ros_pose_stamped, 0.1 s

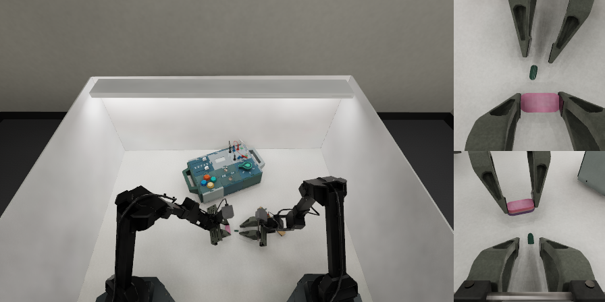R 277 -61 23, 9 86 -50, 99 -12 -2, 23. L 271 6 43, 9 -57 -82, -99 -16 1, 36. Camera -127 18 975, 67 -1 -74, -1 -100 1
right_pose: {position: {x: 0.2771, y: -0.0614, z: 0.0234}, orientation: {x: -0.651, y: -0.571, z: -0.368, w: 0.339}}
right_gripper: {position: 0.0233}
left_pose: {position: {x: 0.2712, y: 0.0057, z: 0.0430}, orientation: {x: 0.726, y: -0.618, z: 0.228, w: 0.199}}
left_gripper: {position: 0.0358}

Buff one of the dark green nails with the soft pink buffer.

right_pose: {position: {x: 0.2775, y: -0.0592, z: 0.0229}, orientation: {x: -0.652, y: -0.570, z: -0.367, w: 0.340}}
right_gripper: {position: 0.0234}
left_pose: {position: {x: 0.2713, y: 0.0058, z: 0.0431}, orientation: {x: 0.725, y: -0.618, z: 0.229, w: 0.200}}
left_gripper: {position: 0.0004}
